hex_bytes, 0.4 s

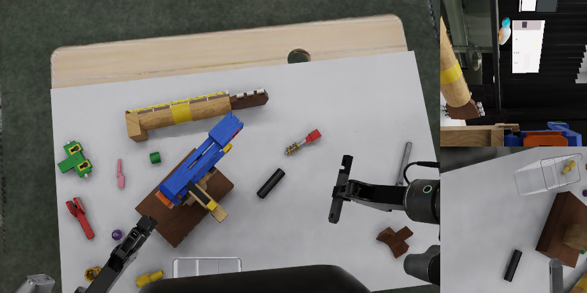R 193 773 75, -50 85 14, -83 -52 22, 10. L -119 803 26, 59 -1 81, 0 -100 -1, 62. Camera 1018, 0 98 19, 100 0 0

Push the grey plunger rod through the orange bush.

7CB96677F6CF7CF470FFF800800800800800800000
